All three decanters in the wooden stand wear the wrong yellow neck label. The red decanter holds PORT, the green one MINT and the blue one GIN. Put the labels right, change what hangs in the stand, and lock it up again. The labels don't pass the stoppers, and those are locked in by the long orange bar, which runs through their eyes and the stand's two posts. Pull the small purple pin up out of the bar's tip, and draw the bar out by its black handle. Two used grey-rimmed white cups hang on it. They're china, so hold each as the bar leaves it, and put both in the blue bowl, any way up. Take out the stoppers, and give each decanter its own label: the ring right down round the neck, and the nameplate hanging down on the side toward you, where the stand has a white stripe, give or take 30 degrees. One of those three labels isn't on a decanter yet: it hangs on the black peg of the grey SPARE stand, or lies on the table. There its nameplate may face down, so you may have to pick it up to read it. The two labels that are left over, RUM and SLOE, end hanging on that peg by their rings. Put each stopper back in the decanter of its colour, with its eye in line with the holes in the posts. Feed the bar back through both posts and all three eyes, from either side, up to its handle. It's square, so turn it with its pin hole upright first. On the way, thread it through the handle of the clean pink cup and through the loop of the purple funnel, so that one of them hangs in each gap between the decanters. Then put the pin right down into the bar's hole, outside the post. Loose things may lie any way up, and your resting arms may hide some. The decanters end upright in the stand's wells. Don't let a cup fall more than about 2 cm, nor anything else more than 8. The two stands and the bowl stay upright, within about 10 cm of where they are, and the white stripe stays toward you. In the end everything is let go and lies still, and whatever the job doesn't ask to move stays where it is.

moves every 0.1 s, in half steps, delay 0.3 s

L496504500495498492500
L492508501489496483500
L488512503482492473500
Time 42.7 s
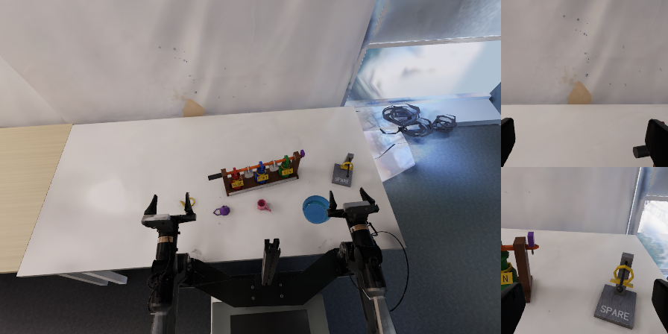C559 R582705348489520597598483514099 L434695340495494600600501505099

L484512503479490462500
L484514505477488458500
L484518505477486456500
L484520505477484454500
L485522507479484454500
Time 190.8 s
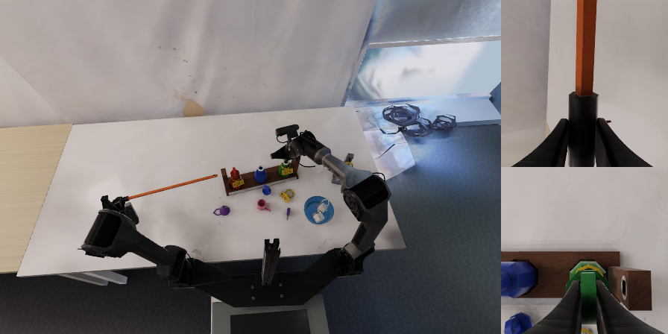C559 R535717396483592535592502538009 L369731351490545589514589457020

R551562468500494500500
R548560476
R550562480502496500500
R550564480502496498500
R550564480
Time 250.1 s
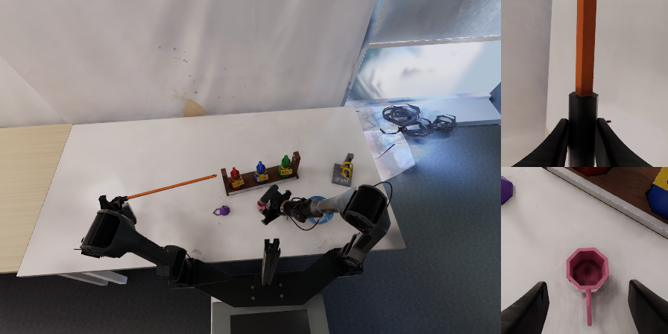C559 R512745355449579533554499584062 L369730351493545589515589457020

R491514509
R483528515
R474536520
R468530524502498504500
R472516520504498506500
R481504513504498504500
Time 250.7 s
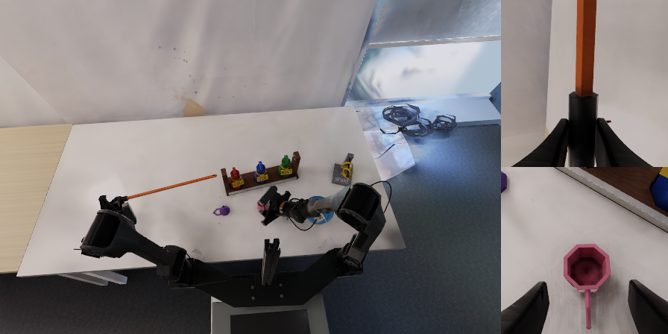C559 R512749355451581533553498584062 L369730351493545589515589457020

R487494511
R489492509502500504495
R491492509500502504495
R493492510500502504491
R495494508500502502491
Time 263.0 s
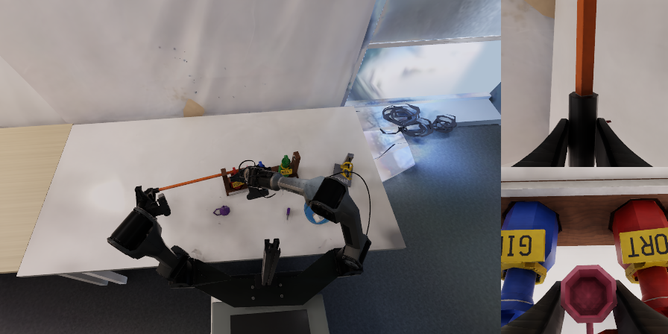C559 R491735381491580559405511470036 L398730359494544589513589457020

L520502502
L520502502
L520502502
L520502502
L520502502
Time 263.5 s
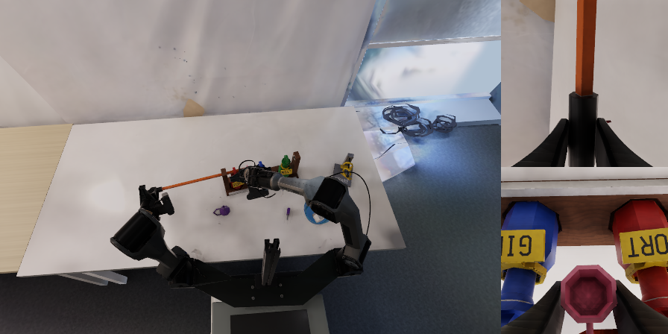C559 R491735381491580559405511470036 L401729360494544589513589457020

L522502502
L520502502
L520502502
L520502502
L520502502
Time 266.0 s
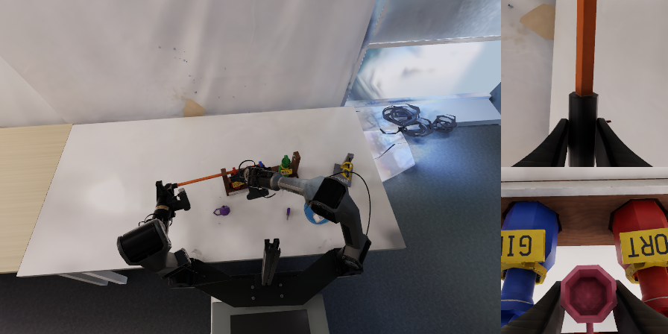C559 R491735381491580559405511470036 L415730364494545589514589456020

L504500498
L504500500
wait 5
R500504500
R500508500
R500506500500500500515
R502504500500500500515
R502502500500500500510
hold
hold
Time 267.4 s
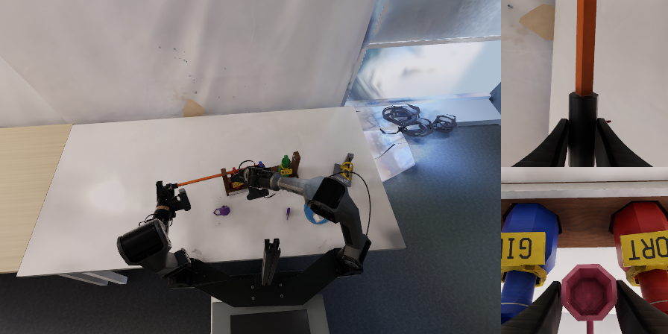C559 R491735380491580559405511470045 L416730364494545589514589456020

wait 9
R501488492
R503478484
R506468480
R508460475
R503464466
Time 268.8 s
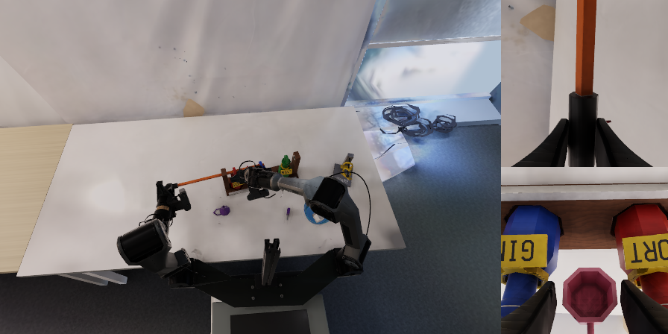C559 R491735380491580559405512470050 L416730364494545589514589456020

R499472458500504498500
R482490444500504498495
R467506433502506500495
R467510439502506500492
R462520443504506500494
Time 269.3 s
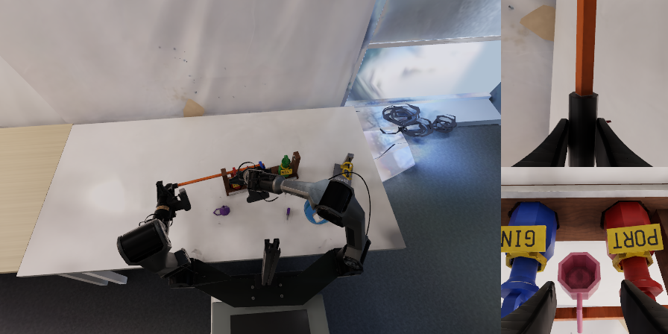C559 R490729374490579560405511470049 L416730364494545589514589456020

R458528445504506498500
R452530444504508500500
R461520459504506500500
R461518457504506502500
R459518457504504502500
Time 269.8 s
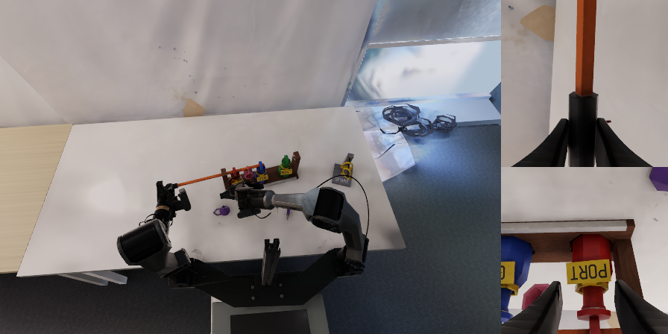C559 R482733361491578562405512472041 L416730364494545589514589456020

R459518457506506502500
R463516459506504502500
R476508474
R481506483
R483504485
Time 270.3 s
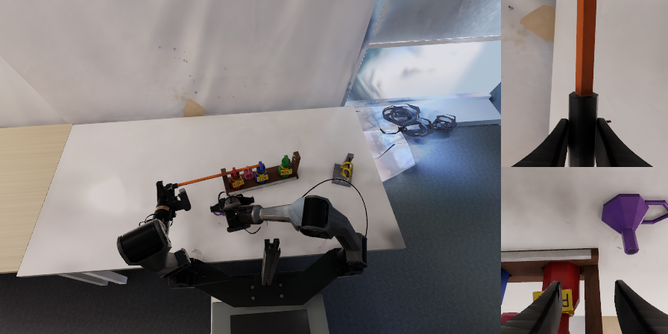C559 R473739351491577563404511473041 L416730364494545589514589456020

R483504487504504502500
R485502487
R487502487
R489500489
R489500491
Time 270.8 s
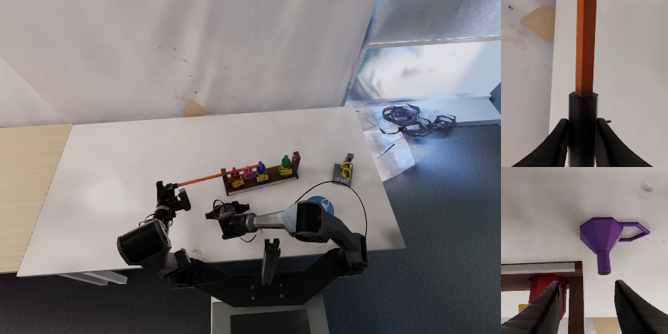C559 R470741346491576565404511474041 L416730364494545589514589456020

R489500491
R490498493
R494498498
R498496500
R500496502
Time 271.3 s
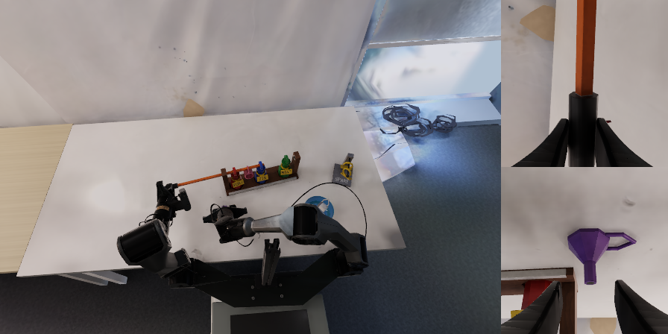C559 R467743344491575565404510474041 L416730364494545589514589456020

R500494502
R500494502
R500496502
hold
hold
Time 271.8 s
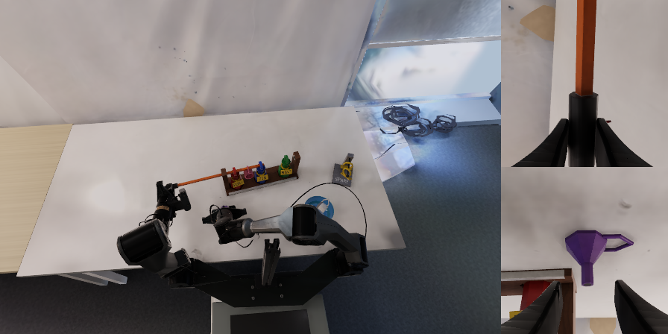C559 R467743343491575565404510475041 L416730364494545589514589456020

hold
R497514510502502500500
R494526522
R492536531
R491538533
R492526527
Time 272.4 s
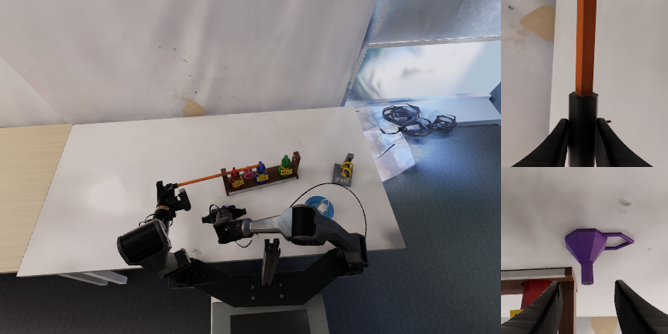C559 R467743344492575566404511476041 L416730364494545589514589456020

R493512517
R491502509
R492498505500500502495
R494500506500500502495
R498500504500500502491
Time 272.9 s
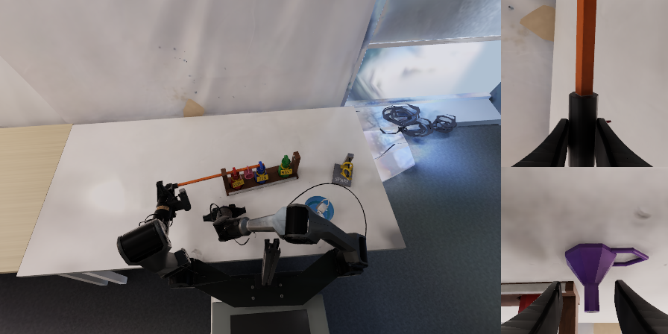C559 R466749348493574567404512477041 L416730364494545589514589456020

R500500504500500500491
R500500504500500500491
R500500502500500500491
R500500502500500500491
R500500500500500500491
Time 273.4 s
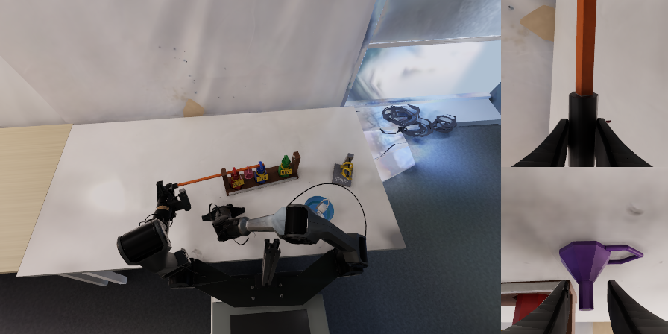C559 R465749348493574567403511477028 L416730364494545589514589456020

R500500500500500500491
R500500500500500500492
R500500500500500500494
R500500500500500500495
R500502500500500500495
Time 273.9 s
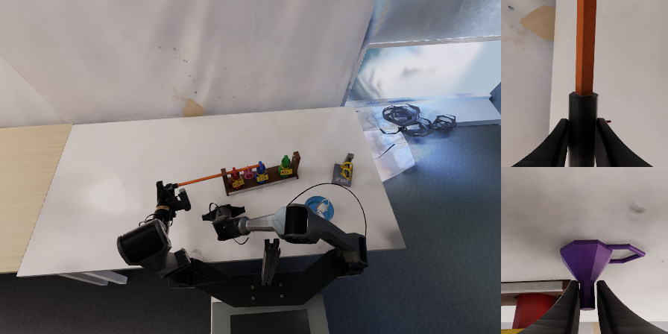C559 R465749348493574567403511477012 L416730364494545589514589456020

R500500500500500500495
R500486500500500500506
R500470500
R500458500
R502446500
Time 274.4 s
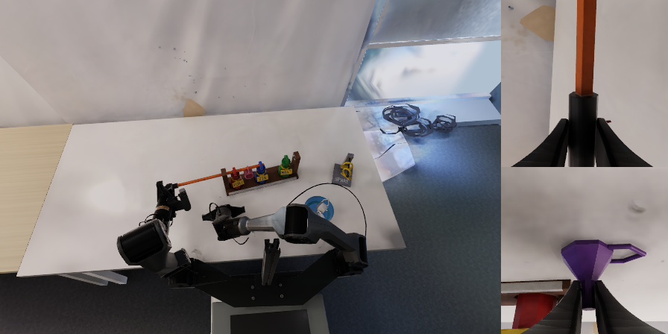C559 R465749348493574567403511477010 L416730364494545589514589456020

R504458500
R504472500
R506486498
R506490498
R504490498
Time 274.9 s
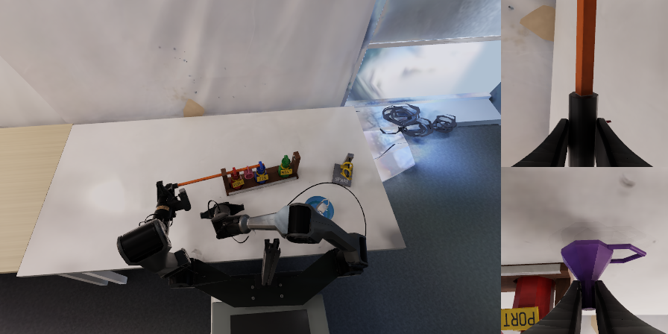C559 R465743348492574567404511476010 L416730364494545589514589456020

R504490500
R504492500
R502494500
hold
hold
hold
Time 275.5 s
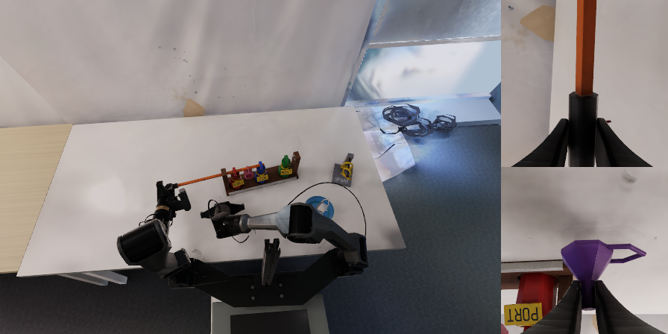C559 R465742348493574567403511477010 L416730364494545589514589456020

hold
R512498507495504510500 L504500500
R525496512491506517500 L508500501
R544496521484512529500 L508500501
R554496526481514537500 L504500500
R562496529479516543500
R564494529477516544500
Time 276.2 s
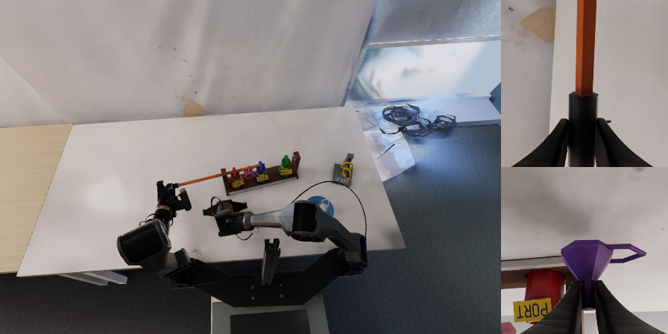C559 R469740350491575565402507479010 L417730364495545589514589456020

R562494527477516544500
R560494525477516544500
R559494521477516542500
R559496519475514542500
R559494517475514542500
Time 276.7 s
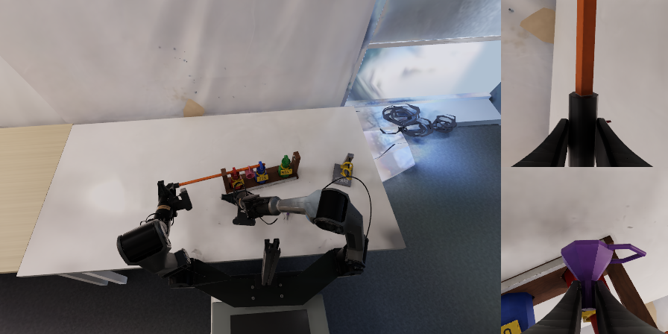C559 R483737358478580556403477495010 L417730364495545589514589456020

R559494515475514544500
R559494515477516544500
R559494515477516544500
R559494515479516544500
R559492515478518546500
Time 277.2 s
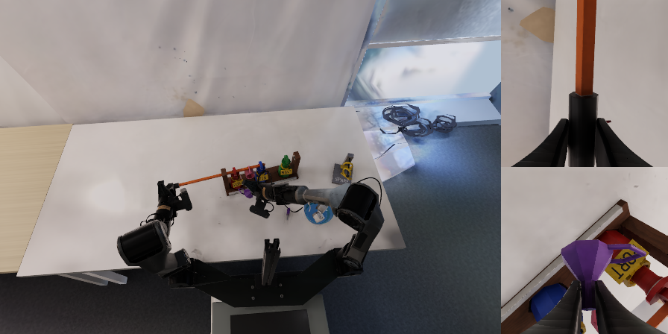C559 R497734364462579548414451513010 L417730364495545589514589456020

R559490517478518546500
R559490517478520546500
R555490516478518546500
R551492516480518547500
R543494521478516546500
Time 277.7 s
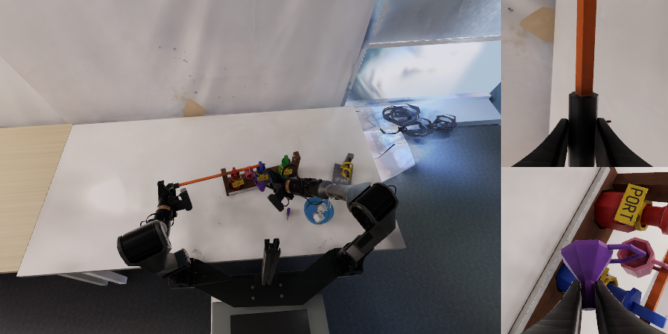C559 R512731371447572545435432533010 L417730364495545589514589456020

R534498523478514546500
R519502511481510535500
R505506510484506529500
R499508512484504527500
R499508516484504527500
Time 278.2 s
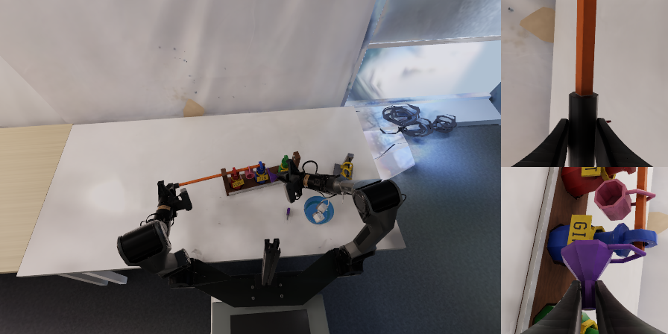C559 R524728378434559547462421548010 L417730364495545589514589456020

R497502516486504525500
R491500513490502521500
R489500511490500519500
R487502513491500517500
R489502513491500517500
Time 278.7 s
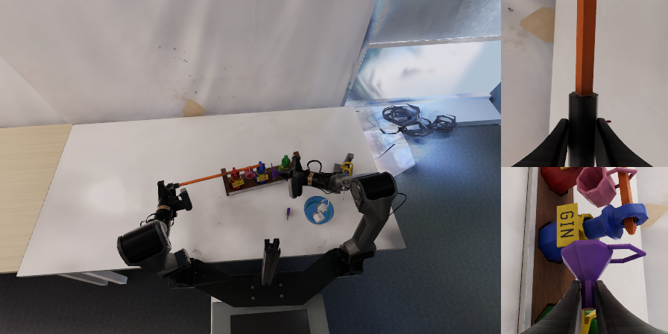C559 R526730382429553546476421556010 L417730364495545589514589456020

R489502511491500517500
R490502505493500514500
R490500499495498510500
R492500495497498508500
R492498495497498508500
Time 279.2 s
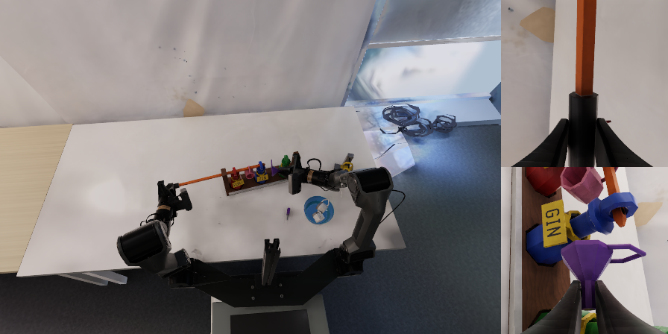C559 R526730386426550545484421560010 L417730364495545589514589456020

R492500495497498508500
R492500495498498506500
R494500498
hold
hold
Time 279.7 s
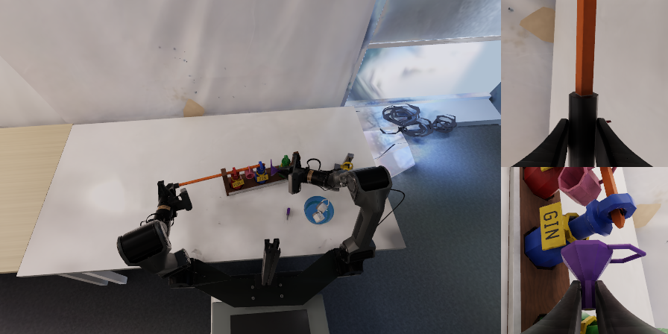C559 R525731386424548544485421560010 L417730364495545589514589456020

hold
hold
hold
R500498500 L506500500
R502498500 L510500503
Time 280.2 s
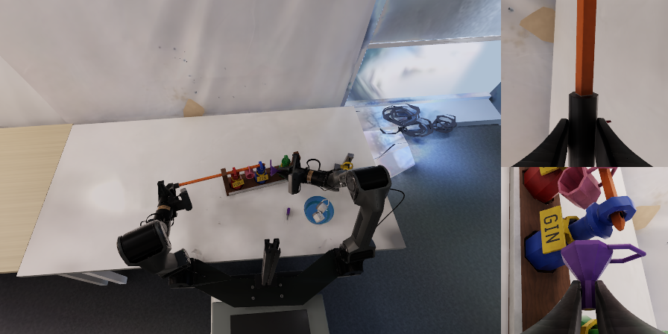C559 R525731386423547544486422561010 L417730364495545589514589456020

L514500503
L516500503
L512500501
L512502501
L514502503
L514500503
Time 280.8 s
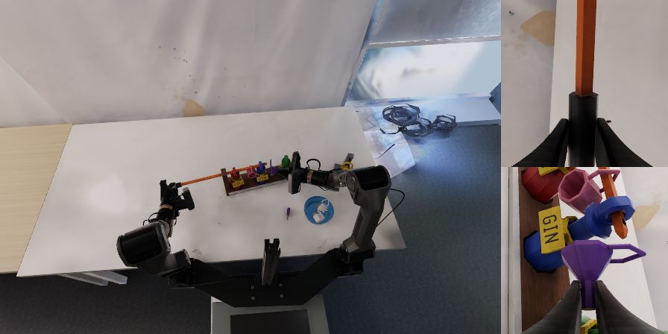C559 R525730386423547544487422561010 L419730365495545589514589456020

L514500503
L514502503
L514500505
L514500505
L514500505
